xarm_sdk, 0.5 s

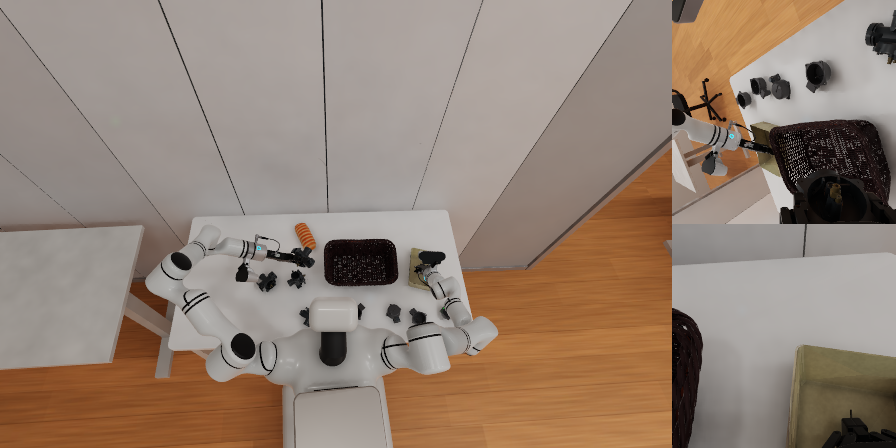R 429 -404 27, 61 -5 -79, -8 -100 0, 1. L 363 97 278, 5 -81 -59, 35 57 -75, 54. Camera -190 -2 1444, 51 -3 -86, -5 -100 0
right.set_servo_cartesian([428.7, -403.7, 27.4, 179.7, -37.8, -4.3])
right.set_gripper_position(8)
left.set_servo_cartesian([362.9, 97.4, 278.0, -128.2, 17.9, 169.8])
left.set_gripper_position(739)

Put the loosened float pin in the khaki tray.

right.set_servo_cartesian([428.9, -400.8, 26.2, 180.1, -37.9, -4.5])
right.set_gripper_position(0)
left.set_servo_cartesian([366.1, 98.6, 277.5, -128.5, 18.2, 170.0])
left.set_gripper_position(178)
